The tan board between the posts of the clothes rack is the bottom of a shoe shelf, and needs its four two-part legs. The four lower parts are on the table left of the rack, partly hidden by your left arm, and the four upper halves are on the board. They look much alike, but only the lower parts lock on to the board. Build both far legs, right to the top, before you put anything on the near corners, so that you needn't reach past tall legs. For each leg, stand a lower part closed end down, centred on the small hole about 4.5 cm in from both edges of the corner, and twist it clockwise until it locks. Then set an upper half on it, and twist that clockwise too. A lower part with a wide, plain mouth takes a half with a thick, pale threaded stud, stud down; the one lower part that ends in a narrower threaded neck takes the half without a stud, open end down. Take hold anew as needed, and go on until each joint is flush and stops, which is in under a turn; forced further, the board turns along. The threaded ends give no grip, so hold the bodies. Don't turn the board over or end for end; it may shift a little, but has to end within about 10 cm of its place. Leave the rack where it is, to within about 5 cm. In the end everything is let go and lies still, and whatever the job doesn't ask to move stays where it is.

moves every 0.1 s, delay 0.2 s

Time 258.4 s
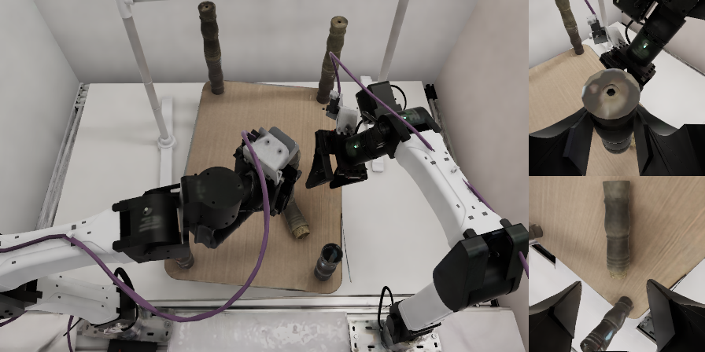C560 R532686353441579515579553531067 L514639336564515575576502435037

hold
hold
hold
hold
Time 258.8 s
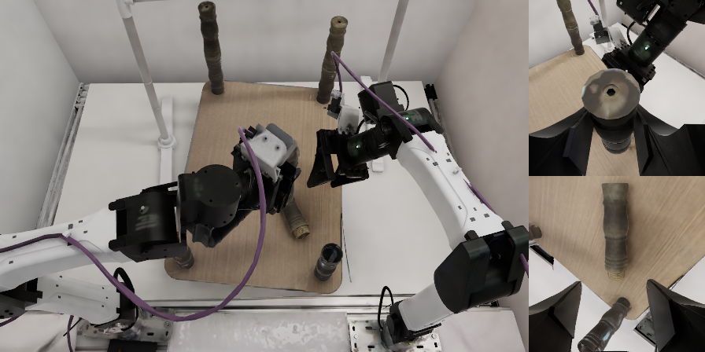C560 R532685354440579516579553532067 L514637336564515575576501435037

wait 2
R487514501492495497500
R476527503485490494500
R465539506478486491500
R459545507475483489500
R462543504476483489500
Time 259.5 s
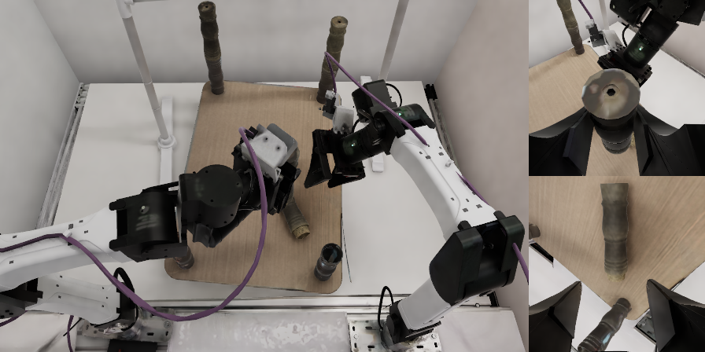C560 R529689355442581509579553532067 L514637336564516575576501435037

R467538502478484490500
R477531497482486491500
R485527493484488492500
R493520489486491493500
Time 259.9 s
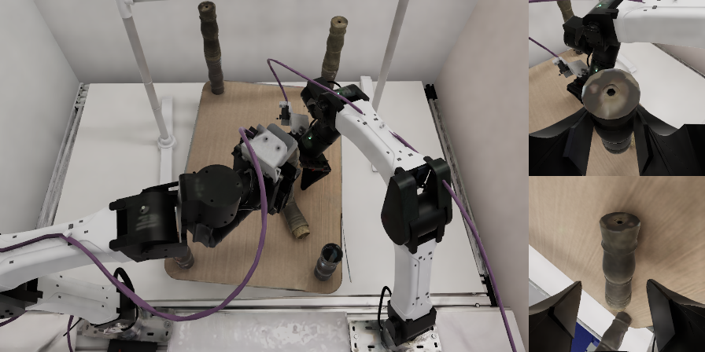C560 R516704360450585483578553533067 L514637336564516575576501435037

R496515489488493494500
R497511490491494496500
R497508491493495496500
R498506491494496497500
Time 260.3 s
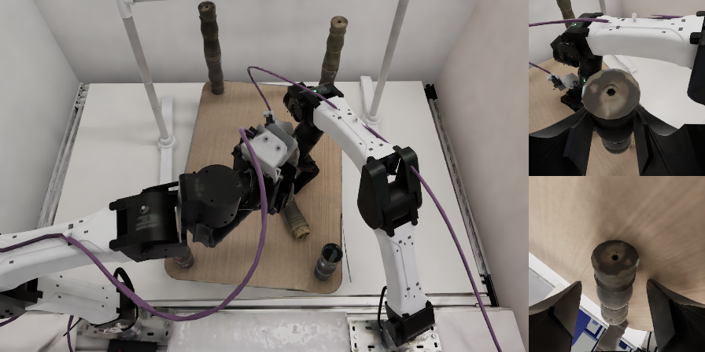C560 R513711361455585471578553534067 L514637336564516575576501435037

R498506491494497497500
R498506491495497497500
R498506491495497497500
R498506491495497497500
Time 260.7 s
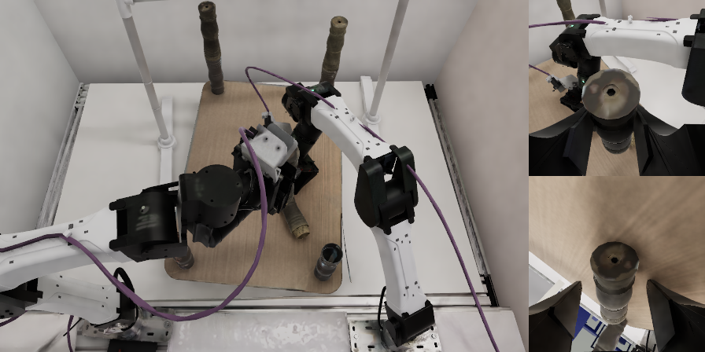C560 R513711360456584469578553534067 L514637336564516575576501435037

R498506491495497497500
R498505492495498497500
R499505494496499498500
R500505496497499498500
R501505498
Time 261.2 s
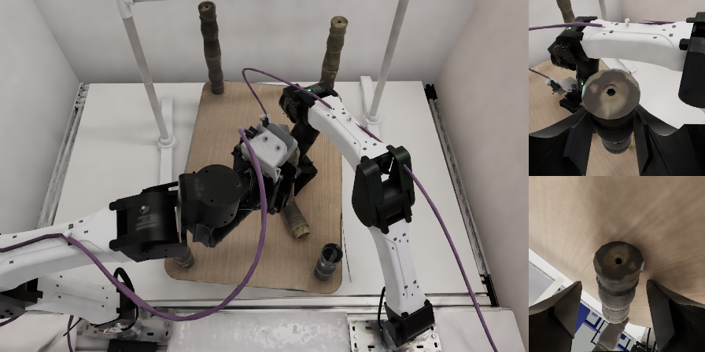C560 R512711359457584466578553534067 L514637336564516575576501435037

R501505499
R501505499
R501505499
R501505499
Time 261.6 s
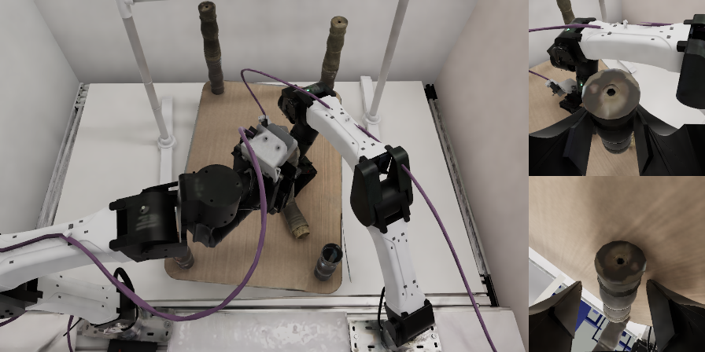C560 R512711359458584465578553534066 L514637336564515575576501435037

R501505499
R501505499
R501505499
R501505499
R501505499
R501505499500500499460
R501505499500500499460
R501503499500500500460
R501495503502501501466
R502495503502501500466
